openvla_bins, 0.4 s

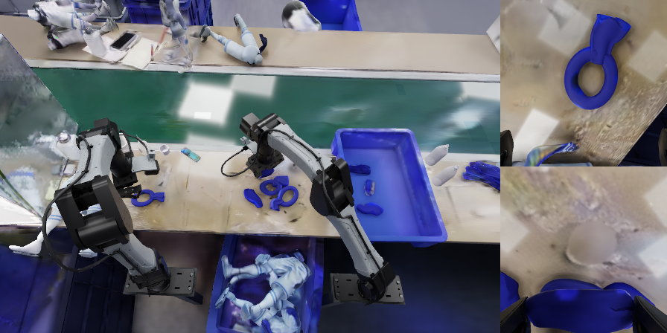R 51 15 983, 1 51 86, 80 -52 30, 68. L -378 52 896, -2 49 87, 37 81 -45, 97. Camera 922, 1 -50 -87

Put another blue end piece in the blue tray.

143 117 104 128 128 128 69 128 128 128 128 128 128 253
